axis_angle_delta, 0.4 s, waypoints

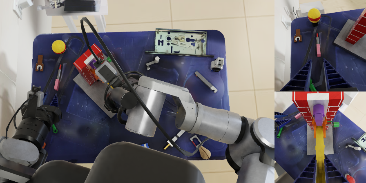R 306 108 186, 23 42 -88, 88 -48 0, 18. L 246 329 50, 79 10 -61, 12 -99 0, 29. Camera 138 -1 1166, 18 5 -98, 28 -96 0

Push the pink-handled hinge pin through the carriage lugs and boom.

right position: 0.0 0.0 0.0; gripper: 0.0
left position: 4.0 0.2 -3.4; rotation: -0.19 0.19 0.96 3.4; gripper: 2.8
